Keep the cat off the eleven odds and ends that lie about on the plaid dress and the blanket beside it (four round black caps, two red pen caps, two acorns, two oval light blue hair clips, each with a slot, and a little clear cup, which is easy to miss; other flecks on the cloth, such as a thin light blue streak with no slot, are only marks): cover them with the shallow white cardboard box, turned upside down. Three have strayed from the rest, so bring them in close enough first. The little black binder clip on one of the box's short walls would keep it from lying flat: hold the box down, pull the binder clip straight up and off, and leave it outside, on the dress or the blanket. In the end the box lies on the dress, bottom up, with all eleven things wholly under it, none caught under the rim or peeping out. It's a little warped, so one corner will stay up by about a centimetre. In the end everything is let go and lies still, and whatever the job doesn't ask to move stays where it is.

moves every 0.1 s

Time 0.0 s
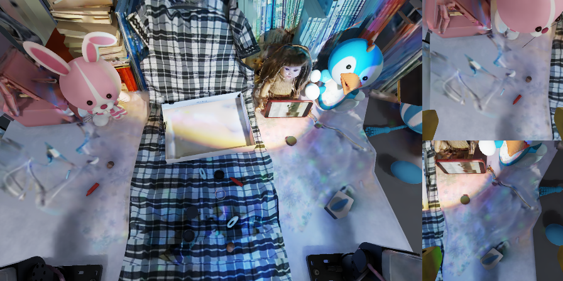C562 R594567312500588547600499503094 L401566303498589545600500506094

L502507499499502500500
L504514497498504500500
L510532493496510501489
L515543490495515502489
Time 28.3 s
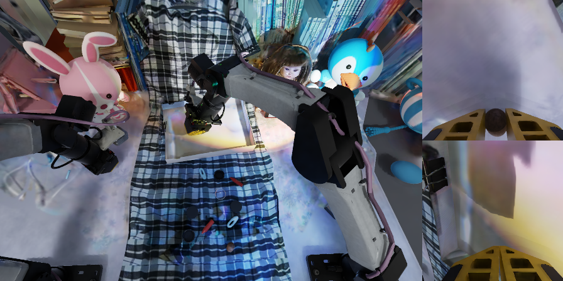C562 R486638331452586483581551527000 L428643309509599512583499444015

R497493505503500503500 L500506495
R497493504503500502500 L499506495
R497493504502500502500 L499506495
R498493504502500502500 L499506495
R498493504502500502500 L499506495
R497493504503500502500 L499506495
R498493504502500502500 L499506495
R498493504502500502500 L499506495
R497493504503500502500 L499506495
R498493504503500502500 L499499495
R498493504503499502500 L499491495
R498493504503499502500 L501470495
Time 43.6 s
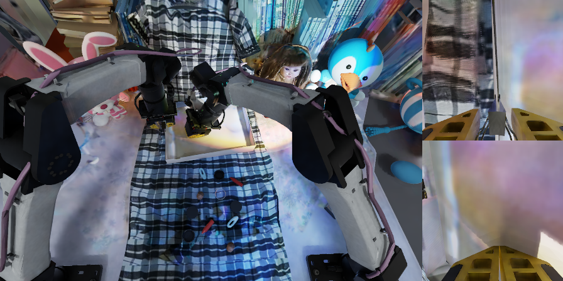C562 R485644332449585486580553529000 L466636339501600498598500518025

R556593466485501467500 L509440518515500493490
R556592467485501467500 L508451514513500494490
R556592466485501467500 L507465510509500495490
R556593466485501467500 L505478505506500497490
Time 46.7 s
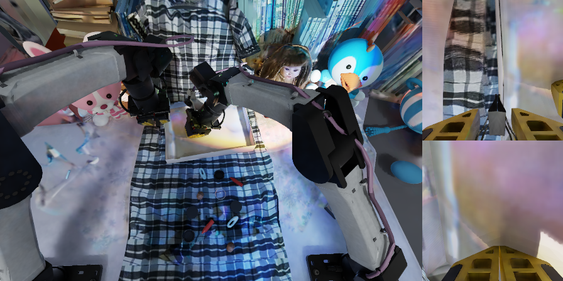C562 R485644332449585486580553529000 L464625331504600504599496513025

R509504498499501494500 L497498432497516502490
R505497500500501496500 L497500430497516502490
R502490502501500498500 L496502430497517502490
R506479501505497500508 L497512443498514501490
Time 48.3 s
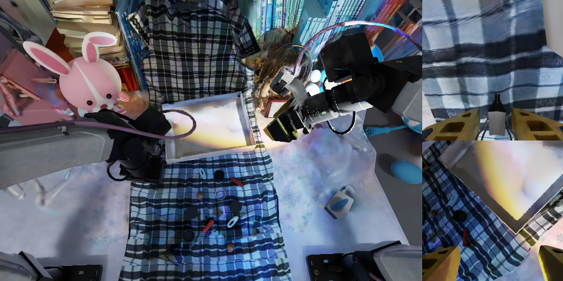C562 R541605320437576518553525581067 L460641297502600499600498491025

R566487471522473504513 L500509497497501502490
R561489468519473504517 L500509496497501502490
R554491465517474504511 L500509496498501502490
R536496468512477504509 L500508496498501502530
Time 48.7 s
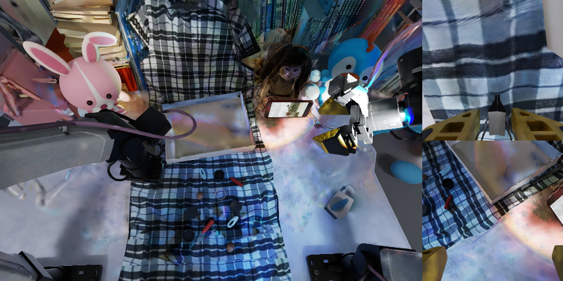C562 R565599315433570524539505592087 L461641297502600499600498491030

R521495474508480505500 L500508496498501502530
R504496482505484504500 L500508496497501502520
R497498488501489505500 L499508495497501502500
R494503491497493504500 L499508495497501502500
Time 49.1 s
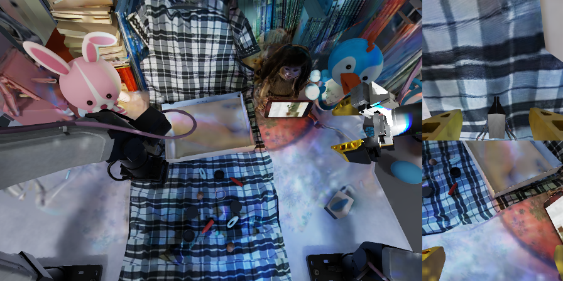C562 R569597311430568522526495596089 L461641297502600499600498491054

R495504493495496504500 L499508495497501502500
R496505495494497504500 L499508495497501502500
R497505496494498504500 L499508495497501502500
R497505496494499504500 L499507496498501502500
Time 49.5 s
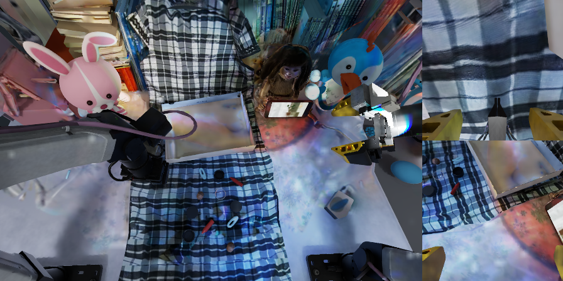C562 R569597310429567521524495597089 L461642297502600498600498491054

R496505497494499504500 L499505497
R496505497494499504500 L499503498
R496505497493499504500 L500502499
R497505497493499504500
R497505497494499504500
R497505497494499504500
R497506497493499504500
R496506497493499504500
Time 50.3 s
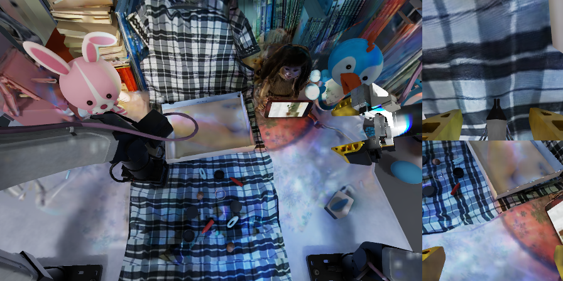C562 R568597310429567521524494597089 L461643296501600497599499490054

R497506497493499504500
R497506497493499504500
R497506497493499504500
R496506497493499504500
R497506497493499504500
R497505497494499503500
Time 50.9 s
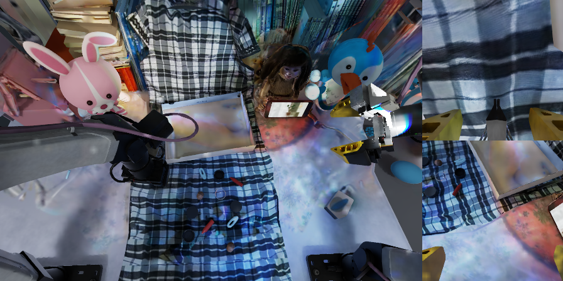C562 R568597310428567520524497597089 L461643296501600497599499490054

R498503497496499502500
R498503497496499502500
R498503498496500502500
R498503498496500502500
R498503498496500502500 L500493500
R498503498496500502500 L500487500
R499503498496500502500 L500469500
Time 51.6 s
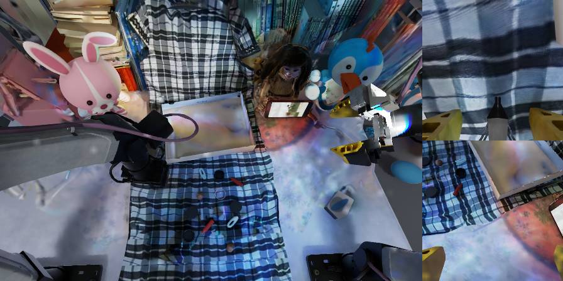C562 R568597310428567520524497597089 L460643295500600496599500490054

R499503498496500502500 L501451502502499500500
R499503498496500502500 L504435517513496499500
R498503498496500502500 L505427528523492500500
R498503498496500502500 L505445548530489501495
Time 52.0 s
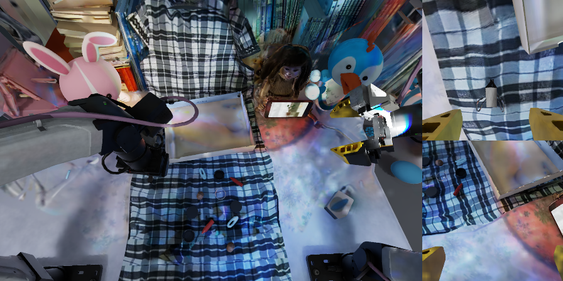C562 R568597310428567520524497597089 L463628300501600507600500491053

R498503498496500502500 L505466565532486502495
R498503498496500502500 L505483577533484502494
R499503498496500502500 L509490585535484501500
R499503499496500502500 L507497580536484500495
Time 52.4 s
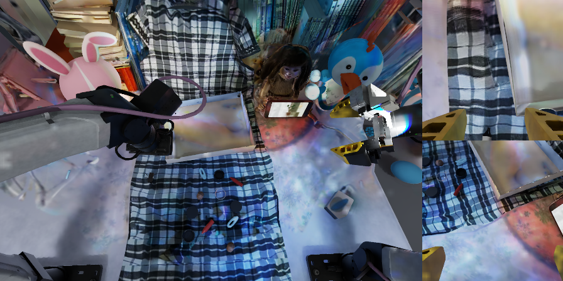C562 R568597310428567519524497597089 L465626317495594533600505501046

R499503499496500502500 L505501573538485499500
R498502499497500502500 L501500557534486498500
R498502499497500502500 L498502542528488498500
R499502499497500502500 L499495530520491498500
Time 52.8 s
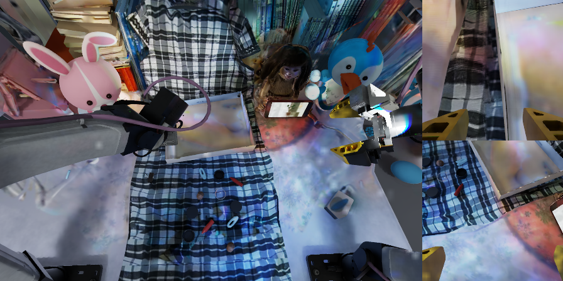C562 R568598310428567519524498597089 L465632330490583554599505511044

R499502499497500502500 L501489524515493497500
R499502499497500502500 L501486518511495497500
R498502498497500502500 L500488513508496497500
R498502499497500502500 L499490510506496498500
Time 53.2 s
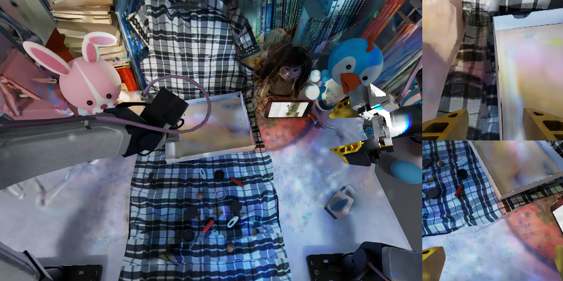C562 R568597310427566519524498597089 L466631333489580560599503513044

R499502499 L498491509506496498500
R499502499 L498492508505496498500
R499502499 L498492508505496499500
R499502499 L498492508505497499500
